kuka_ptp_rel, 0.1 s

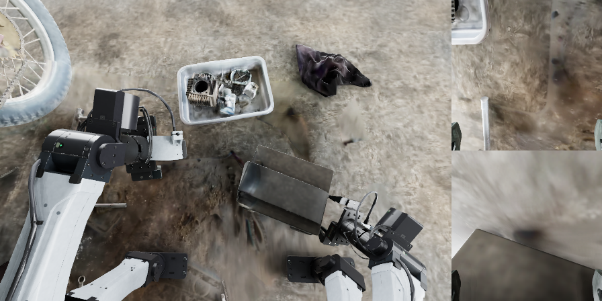R joints -40 51 20 -46 -33 70, 167 -275 53, 49 29 -82, -85 35 -39, 97. L joints -9 85 86 -72 -3 76, 316 213 234, 33 -1 -94, -94 -10 -33, 97. Camera 157 3 726, 30 5 -95, 1 -100 -5

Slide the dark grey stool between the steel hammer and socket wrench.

R: PTP_REL {A1 -0.02, A2 -0.46, A3 0.04, A4 0.02, A5 0.10, A6 0.06}
R: GRIP(98.1)
L: GRIP(97.7)
